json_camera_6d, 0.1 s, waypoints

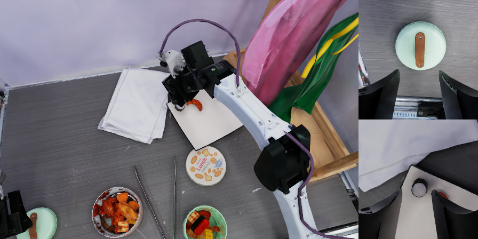R -3 -80 787, -55 5 84, 58 -70 42, 46. L -431 278 605, -8 16 98, 96 -24 11, 57. Camera 769, 0 -43 -90
{"right": {"position": [-0.003, -0.080, 0.787], "rotation": [-0.604, -0.714, -0.354, 0.581, -0.698, 0.419], "gripper": 0.046}, "left": {"position": [-0.431, 0.278, 0.605], "rotation": [-0.255, -0.957, 0.136, 0.964, -0.241, 0.114], "gripper": 0.057}}

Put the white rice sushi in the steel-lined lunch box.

{"right": {"position": [-0.003, -0.079, 0.789], "rotation": [-0.604, -0.710, -0.362, 0.574, -0.702, 0.421], "gripper": 0.046}, "left": {"position": [-0.431, 0.278, 0.605], "rotation": [-0.257, -0.955, 0.148, 0.964, -0.242, 0.112], "gripper": 0.058}}
